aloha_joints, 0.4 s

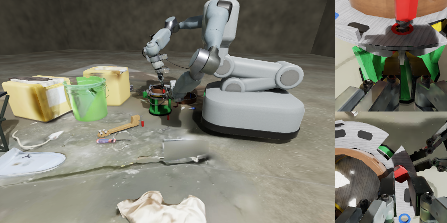R joints 22 80 -85 83 -2 32 -69, 354 12 240, -25 -7 -97, -22 98 -2, 15. L joints 53 -40 39 -93 -29 -12 0, 351 19 157, 51 -75 -43, -83 -55 -3, 7. Camera 43 1275 603, 20 -89 -40, -98 -22 0
[0.931, -0.699, 0.673, -1.625, -0.510, -0.214, -0.004, 0.07, 0.381, 1.398, -1.487, 1.440, -0.031, 0.555, -1.206, 0.15]

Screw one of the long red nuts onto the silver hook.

[0.931, -0.699, 0.674, -1.621, -0.510, -0.211, -0.005, 0.00, 0.385, 1.397, -1.483, 1.441, -0.024, 0.554, -1.209, 0.00]
